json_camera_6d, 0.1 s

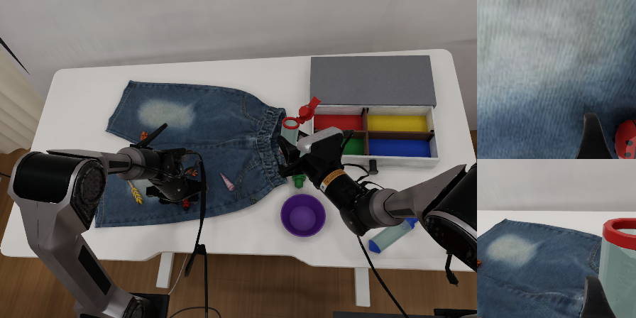R 110 -43 758, -49 -62 62, 87 -33 36, 35. L -133 100 898, 15 42 90, 99 -9 -12, 43. Camera 856, -14 -41 -90
{"right": {"position": [0.110, -0.043, 0.758], "rotation": [0.013, -0.714, -0.700, 0.872, -0.334, 0.357], "gripper": 0.035}, "left": {"position": [-0.133, 0.100, 0.898], "rotation": [-0.031, -0.905, 0.424, 0.988, -0.091, -0.122], "gripper": 0.043}}

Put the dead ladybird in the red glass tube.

{"right": {"position": [0.110, -0.043, 0.758], "rotation": [0.013, -0.714, -0.700, 0.873, -0.333, 0.356], "gripper": 0.000}, "left": {"position": [-0.133, 0.100, 0.898], "rotation": [-0.029, -0.906, 0.423, 0.989, -0.089, -0.122], "gripper": 0.044}}
